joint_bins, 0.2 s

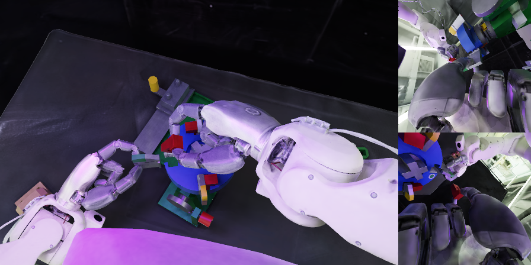R joints 125 -36 -36 116 -38 -14 -6, 366 84 302, -25 73 -64, -96 -27 8, 19, tips -42 -80 197, -40 -106 198, -21 -75 99, -2 -79 92, 15 -87 82. L joints -20 -43 78 112 -77 -16 24, 353 159 191, 39 -92 1, 92 39 -3, 7, tips -40 89 191, -40 104 193, -20 75 102, 0 77 96, 19 83 84. Camera 187 3 796, 38 9 -92, 24 -97 0

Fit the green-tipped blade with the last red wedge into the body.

133 137 129 128 126 132 120 0 128 128 128 128 128 128 128 128 128 128 128 128 128 128 128 128 128 128 128 128 128 128 0 128 128 128 128 128 128 128 128 128 128 128 128 128 128 128
